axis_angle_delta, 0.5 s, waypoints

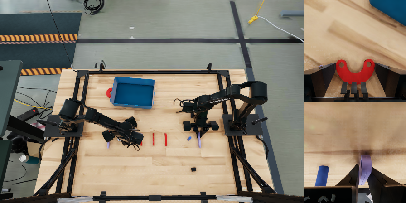R -58 -253 14, -64 0 -77, 0 -100 0, 9. L 4 199 13, 44 25 -86, 49 -87 0, 72. Camera -289 18 1036, 40 -1 -92, -1 -100 1

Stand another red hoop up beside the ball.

right position: 0.0 0.0 0.0; gripper: 0.0
left position: 0.0 -0.1 1.9; rotation: 0.83 0.51 0.24 0.4; gripper: 3.0
